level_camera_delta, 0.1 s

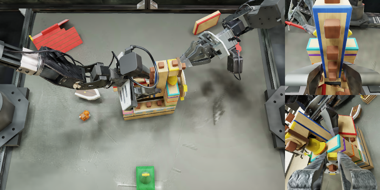R 111 671 374, -81 35 -48, -11 70 70, 16. L 38 700 324, 89 44 13, 14 0 -99, 31. Camera 839, 0 92 38, 100 0 0

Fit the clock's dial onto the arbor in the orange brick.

R498500501500500500484 L500500500500500500469
